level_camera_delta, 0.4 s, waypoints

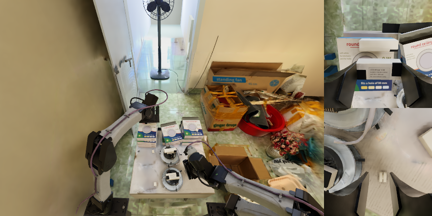R 153 780 255, -34 77 54, 88 6 47, 34. L -76 661 518, 5 82 57, 100 -5 -2, 71. Camera 837, 0 72 69, 100 0 0

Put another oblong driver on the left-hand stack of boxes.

R510538492487501486499 L501540501491501505485
